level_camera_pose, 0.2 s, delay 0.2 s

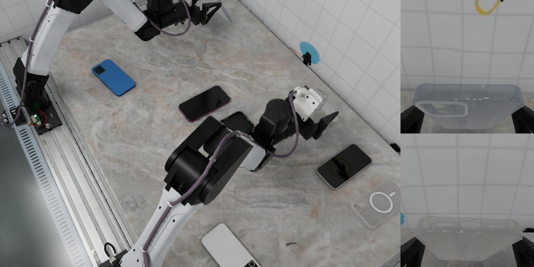R 315 711 535, 84 2 54, 54 0 -84, 77. L 38 714 951, 83 3 55, 55 -1 -83, 75. Camera 832, 0 85 53, 100 0 0
R579678384584502554554500416077 L510679488583503555555499417075

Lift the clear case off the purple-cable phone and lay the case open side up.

R570685379583505556556502417074 L501684485582504557557500418073
